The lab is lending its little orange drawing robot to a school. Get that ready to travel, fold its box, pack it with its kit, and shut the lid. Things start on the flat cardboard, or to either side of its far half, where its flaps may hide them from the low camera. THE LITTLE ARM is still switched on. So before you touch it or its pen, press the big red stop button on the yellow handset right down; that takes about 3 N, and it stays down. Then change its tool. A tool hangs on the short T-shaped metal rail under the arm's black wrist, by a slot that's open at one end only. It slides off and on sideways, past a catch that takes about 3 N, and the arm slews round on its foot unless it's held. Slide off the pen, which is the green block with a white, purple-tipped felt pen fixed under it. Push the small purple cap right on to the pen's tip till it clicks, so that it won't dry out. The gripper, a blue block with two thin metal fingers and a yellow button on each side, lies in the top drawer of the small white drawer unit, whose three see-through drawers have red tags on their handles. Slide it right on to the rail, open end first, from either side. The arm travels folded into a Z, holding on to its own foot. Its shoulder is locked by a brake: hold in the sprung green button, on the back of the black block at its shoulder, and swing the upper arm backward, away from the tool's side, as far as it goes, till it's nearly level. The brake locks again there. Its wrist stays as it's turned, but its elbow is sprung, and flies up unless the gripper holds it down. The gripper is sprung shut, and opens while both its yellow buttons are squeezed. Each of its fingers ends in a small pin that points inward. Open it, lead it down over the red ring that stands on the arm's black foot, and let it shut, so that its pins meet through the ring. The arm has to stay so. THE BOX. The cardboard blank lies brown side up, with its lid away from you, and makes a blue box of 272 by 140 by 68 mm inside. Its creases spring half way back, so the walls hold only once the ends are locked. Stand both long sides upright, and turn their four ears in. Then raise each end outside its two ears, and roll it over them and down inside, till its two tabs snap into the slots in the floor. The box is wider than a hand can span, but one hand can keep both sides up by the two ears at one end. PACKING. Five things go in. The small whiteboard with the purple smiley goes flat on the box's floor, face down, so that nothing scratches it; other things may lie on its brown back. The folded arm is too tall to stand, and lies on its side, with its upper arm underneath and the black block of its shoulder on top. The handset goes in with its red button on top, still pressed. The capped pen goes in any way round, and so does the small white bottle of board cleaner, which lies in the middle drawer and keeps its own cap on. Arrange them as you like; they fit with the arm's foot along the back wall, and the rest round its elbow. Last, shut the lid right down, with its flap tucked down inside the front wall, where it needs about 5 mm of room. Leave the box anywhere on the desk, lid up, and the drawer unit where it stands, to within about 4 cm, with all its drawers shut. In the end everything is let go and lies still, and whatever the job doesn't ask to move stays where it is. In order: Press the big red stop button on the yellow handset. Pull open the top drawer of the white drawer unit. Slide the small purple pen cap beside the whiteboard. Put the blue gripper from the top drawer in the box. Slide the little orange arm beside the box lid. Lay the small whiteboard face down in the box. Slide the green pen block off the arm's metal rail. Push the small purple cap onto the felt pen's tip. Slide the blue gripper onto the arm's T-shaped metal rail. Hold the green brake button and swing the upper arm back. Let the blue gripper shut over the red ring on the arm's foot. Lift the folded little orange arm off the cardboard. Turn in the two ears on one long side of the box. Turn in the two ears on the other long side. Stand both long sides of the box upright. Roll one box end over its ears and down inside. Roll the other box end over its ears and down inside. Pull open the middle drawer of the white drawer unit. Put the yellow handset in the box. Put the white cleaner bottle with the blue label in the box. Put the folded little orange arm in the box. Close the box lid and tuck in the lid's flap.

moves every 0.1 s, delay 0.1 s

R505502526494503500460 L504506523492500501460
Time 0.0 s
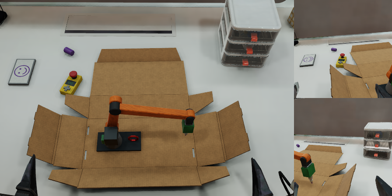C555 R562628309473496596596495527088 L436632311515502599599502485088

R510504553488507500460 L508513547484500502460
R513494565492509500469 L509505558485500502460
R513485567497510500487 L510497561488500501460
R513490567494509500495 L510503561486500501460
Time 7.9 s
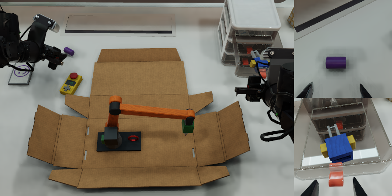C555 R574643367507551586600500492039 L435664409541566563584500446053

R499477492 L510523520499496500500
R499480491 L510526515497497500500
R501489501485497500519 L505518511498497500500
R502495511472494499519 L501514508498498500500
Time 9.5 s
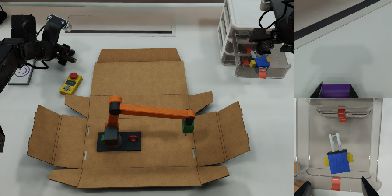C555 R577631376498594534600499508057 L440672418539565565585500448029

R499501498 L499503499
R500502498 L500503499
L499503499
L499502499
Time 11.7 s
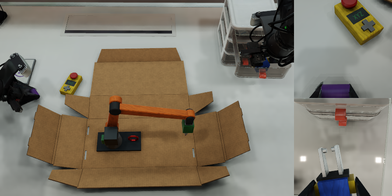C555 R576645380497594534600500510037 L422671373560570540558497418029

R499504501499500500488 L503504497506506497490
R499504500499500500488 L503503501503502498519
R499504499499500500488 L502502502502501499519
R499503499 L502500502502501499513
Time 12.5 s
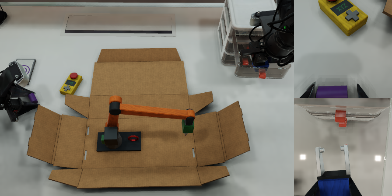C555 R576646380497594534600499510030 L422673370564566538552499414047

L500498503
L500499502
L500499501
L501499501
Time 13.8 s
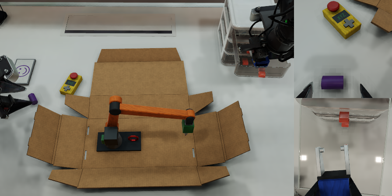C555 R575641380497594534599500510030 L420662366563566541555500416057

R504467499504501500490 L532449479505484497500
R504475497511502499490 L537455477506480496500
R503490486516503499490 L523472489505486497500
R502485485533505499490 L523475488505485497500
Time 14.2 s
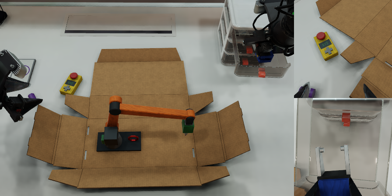C555 R575635377496593537600500510030 L433645357556562555568502427061

R501478485545506499490 L531478477506480497500
R500476485549507499490 L545472470509477495500
R501475485549507499490 L545479472509474494500
R501474484549508500490 L542487472508472493500
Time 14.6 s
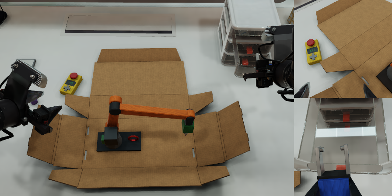C555 R573637365499568573600498504030 L449640345543558569583504445061

R502470482550508500490 L541497471508472493500
R502467479551508500490 L540502472509472493500
R504478491535506500490 L536511473508473493500
R505490502520504501490 L534518475508473493500
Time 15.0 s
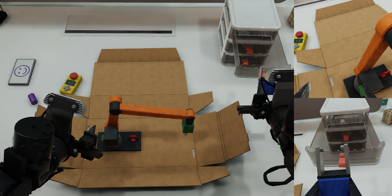C555 R572637356504524597600498496030 L468643331523551583596504471061

R506505507510503501490 L529528477508475493500
R505513505507502501490 L526533479508478493500
R505501504506502500490 L513517490506485493500
R505488503507502500490 L503499500505492494500
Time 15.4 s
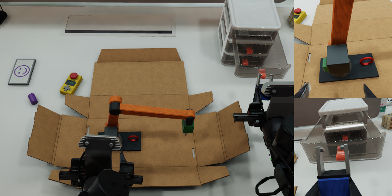C555 R572644357505517598600499495030 L480657321503546589600503495061

R505483503506502500490 L499489506505495495500
R504486503505502500490 L500492504503497497500
R504488502504502500490 L500494503502498498500
R504487502505502500490 L500494502
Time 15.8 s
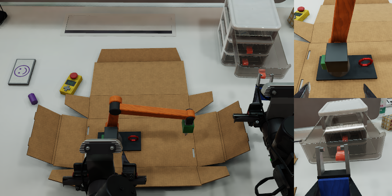C555 R572643357505515599600499495030 L480657321501544590600500500061

R504489502504502500490 L499496502
R503492502503501500490 L500497501
R502496501 L500497501
L500498501
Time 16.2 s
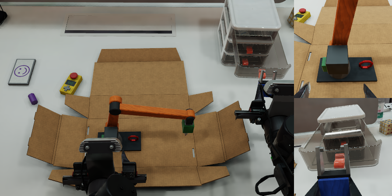C555 R574641357507512599600499493030 L480656322500543590600499501061

hold
hold
hold
R500500509 L499507515
R501499519 L499513531500501501500
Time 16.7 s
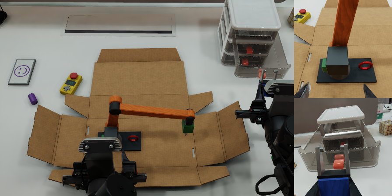C555 R574640358507511599600499493030 L480656323499542591600498502061

R502501526 L502516534
R503504529 L505513530500503501500
R503506536 L505510521500503500500
R503506543 L504508515
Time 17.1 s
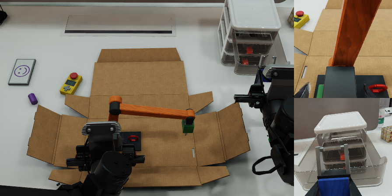C555 R575638369508509599600500492030 L479661335498542591600499503061

R503506546 L504505507
R503506546 L504503502
R503506543 L504502499499502501460
R503506541 L503503499499502501460
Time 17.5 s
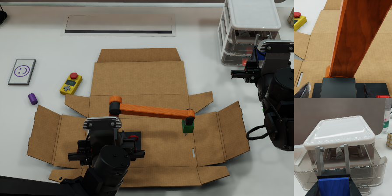C555 R576638387508509599600500492030 L479662338498541591600499502054

R502506530 L503503499499502501470
R501507520 L501504499499502501487
R501507510 L501503499499502501486
R500507503 L501503499499501501486
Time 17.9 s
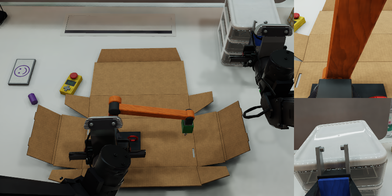C555 R577638398507509599600500493030 L480661338499541591600499502032

R499507500 L501503499
R499508500 L501503499
R500507500 L501503499
R500507500 L501503499
R500507500 L500502499
R500506500 L500503499
R500505500 L500502499
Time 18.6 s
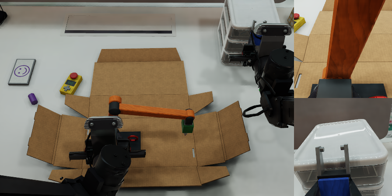C555 R576639398507510599600500493030 L480661338499541591600499502032

R500503500 L500502499
L500502499
L500502499
L500502499
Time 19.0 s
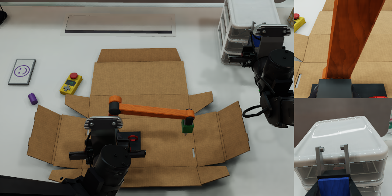C555 R576640398507511599600500493030 L480661338499541591600499502032

L500502499
L500502499
L500502499
R499498490 L500488499
R498496479 L500475499
R498488474 L500468512501501500490
R497479474504501500490 L500462528504499498490
R497482485505500500490 L501465547507499495490
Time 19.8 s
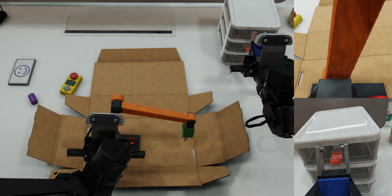C555 R576642390507515599600499493030 L480660338501549587600505496032

R499486495504500500490 L501468560510499494490
R500489499504500500490 L503471566511499493490
R500490499503501500490 L505468566512500493490
R501489499503501500490 L504469565512500494490
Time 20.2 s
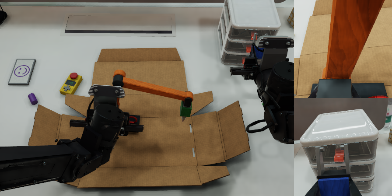C555 R576640388507514599600499493030 L480660356505552585600504492032

R500489500504501500490 L502470565511500495490
R500492500 L500477553511499495490
R500495500 L499485541511499496490
L500489527511498496490
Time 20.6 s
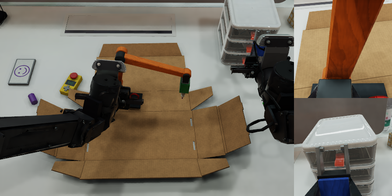C555 R576638388507512599600500493030 L481661374510550586599501488032

L499496516509497497490
L497499509506497498490
L496502506504497499490
L495501504503497500531
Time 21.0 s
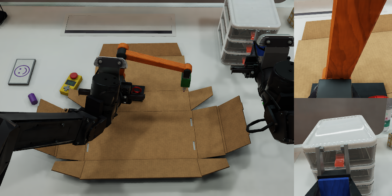C555 R576638388508511599600500492030 L482661379511544589599500488032

L494500502502497500531
L496497502502497499521
L498490504504497498500
L498484506506497498500
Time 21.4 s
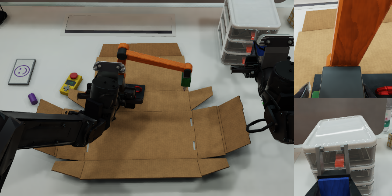C555 R576638388508511599600500492030 L480666378510547588599501488061

L498483507506497498500
L498485506505497498500
L499488504504498499500
L499491503503499499500
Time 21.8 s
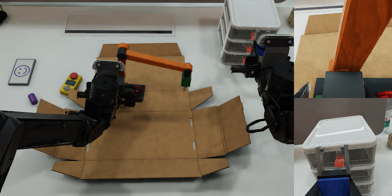C555 R576638388508511599600500492030 L480664379509544589599500490061

L500494502
L500497501
hold
hold
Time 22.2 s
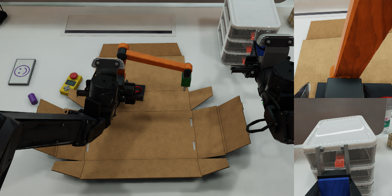C555 R576638388508511599600500492030 L480663380509543590600500490061

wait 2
R488503490489492489490 L499494486
R475505479479485477490 L497488473
R465510473474479471490 L497485466
R464518471472476469490 L497486466
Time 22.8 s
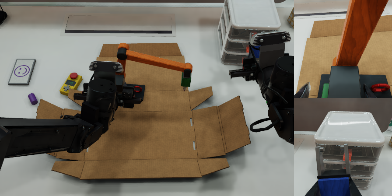C555 R571636383500524597598482504030 L479659373509542590599500490061

R466521470473474470490 L473488486492499500520
R466518469474472471490 L450490507484498501520
R466518468475469473490 L434497517478497502511
R466519466476467475490 L437504513476499503500
